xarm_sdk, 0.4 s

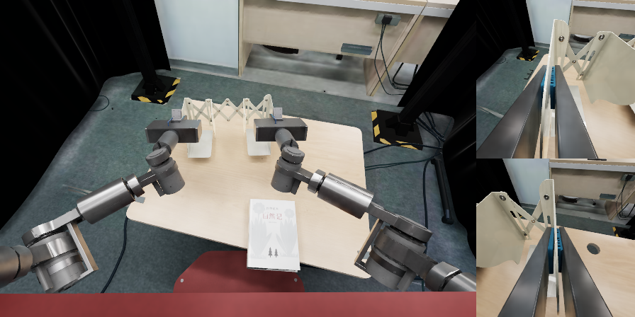R 609 -118 175, 86 1 -50, 2 -100 0, 3. L 603 187 176, 86 2 -51, 2 -100 -1, 3. Base. Head 0 56. Camera 60 1 748, 55 0 -83, 0 -100 0
right.set_servo_cartesian([609.1, -118.4, 175.2, 180.0, -59.7, 1.0])
right.set_gripper_position(31)
left.set_servo_cartesian([602.9, 187.4, 176.4, -178.7, -59.6, -0.1])
left.set_gripper_position(29)
base.move(0.0, 0.0, 0.0)
head.move(0.0, 55.8)

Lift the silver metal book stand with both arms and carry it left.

right.set_servo_cartesian([589.8, -108.3, 174.3, 179.8, -59.8, -4.0])
right.set_gripper_position(0)
left.set_servo_cartesian([611.7, 197.1, 174.7, -178.8, -59.7, -5.4])
left.set_gripper_position(0)
base.move(-0.2, 0.0, 0.0)
